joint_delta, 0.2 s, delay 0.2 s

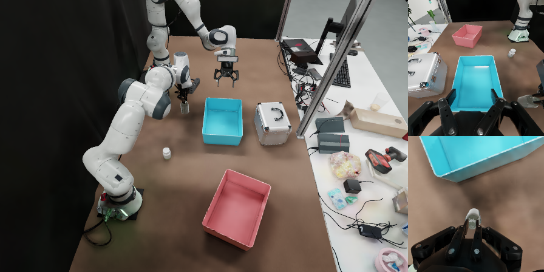R joints 54 44 25 -83 -20 123 103, 213 161 111, 0 0 -100, -33 -94 0, 23. L joints -8 3 -19 -129 -62 136 110, 477 159 243, 0 -70 -71, -100 1 0, 88. Camera 431 -981 1180, -5 62 -78, 100 8 0

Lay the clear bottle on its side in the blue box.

R457429526475534474478477
